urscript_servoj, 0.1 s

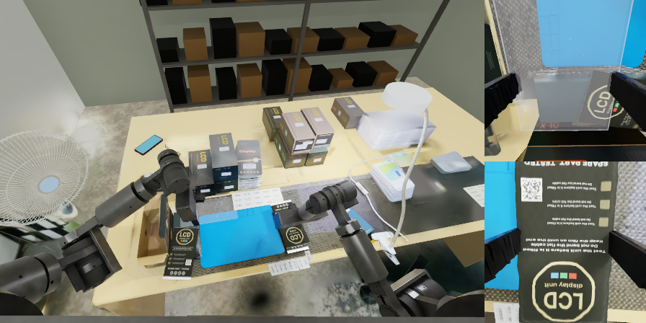R joints 114 -88 -100 -86 -5 95 11, 495 -193 62, 30 7 -95, 23 -97 0, 84. L joints 49 87 -45 -79 -30 107 17, 507 171 124, 2 -11 -99, -98 -18 0, 88. Torso joints 201. Base. Camera 62 -4 891, 68 0 -74, 0 -100 0
servoj([1.9933, -1.5410, -1.7423, -1.4930, -0.0814, 1.6575, 0.1900]) # right
rq_move(32) # right
servoj([0.8507, 1.5214, -0.7778, -1.3771, -0.5176, 1.8692, 0.3011]) # left
rq_move(21) # left
set_torso([0.201])
set_base([0.000, 0.000, 0.0000])

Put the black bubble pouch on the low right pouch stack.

servoj([1.9838, -1.5327, -1.7353, -1.4625, -0.0854, 1.6178, 0.2059]) # right
rq_move(46) # right
rq_move(38) # left
set_base([0.000, 0.000, 0.0001])
